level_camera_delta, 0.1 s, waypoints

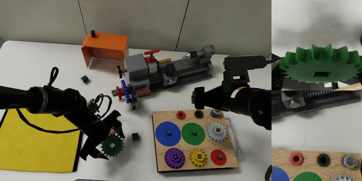R 210 496 281, -10 81 58, 99 5 11, 91. L -72 644 180, 45 86 -24, 58 -7 81, 74. Camera 708, 0 86 51, 100 0 0

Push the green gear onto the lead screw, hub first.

R500500500500501499501 L466467544533524510459
